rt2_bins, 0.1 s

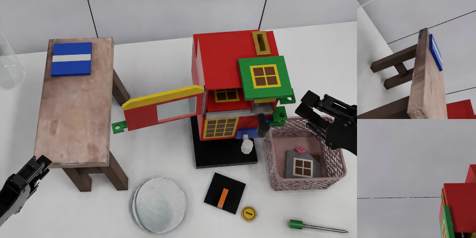R 382 -142 307, 73 69 -1, 0 -1 -100, 29. L 365 265 229, 78 -55 -30, 8 -38 92, 23. Camera 109 81 834, 46 -6 -88, -12 -99 0

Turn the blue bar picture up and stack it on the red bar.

0 128 128 128 128 128 128 128 136 126 134 143 130 129 154
